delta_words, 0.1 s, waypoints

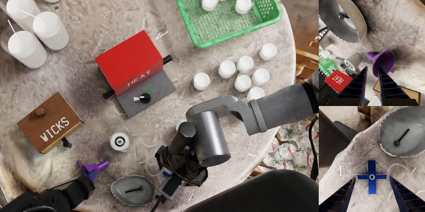R 37 1027 13, -24 90 -36, -83 0 56, 73. L -178 987 20, 38 82 42, -82 52 -26, 25. Camera 1044, 0 98 20, 100 0 0

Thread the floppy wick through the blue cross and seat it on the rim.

R left 1 down 1 near 2 tipaway 0 close 6 L right 1 up 1 tipaway 0 open 1
